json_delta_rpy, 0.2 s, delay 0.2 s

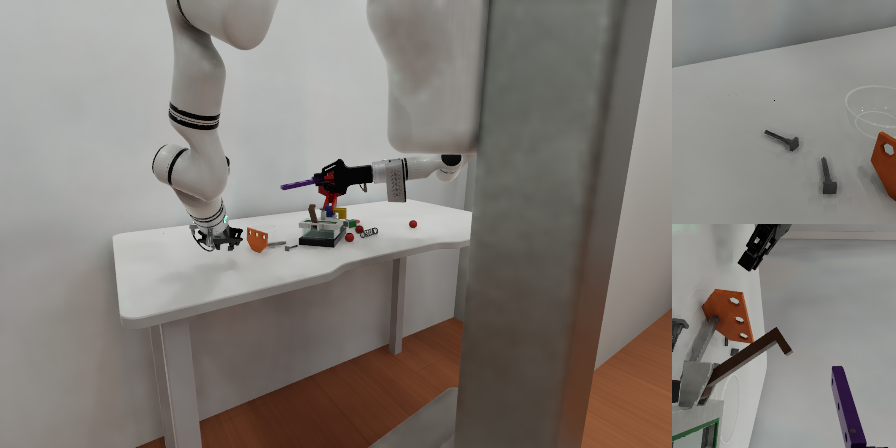R 318 75 168, 66 74 -12, 2 15 99, 16. L 314 333 41, 73 -37 -58, -46 -89 0, 23. Camera -428 576 273, 78 -58 -24, -60 -80 0

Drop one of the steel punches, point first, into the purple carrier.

{"right": {"grip": 0.04}, "left": {"position": {"x": 21.7, "y": -11.0, "z": -3.8}, "grip": 0.36}}
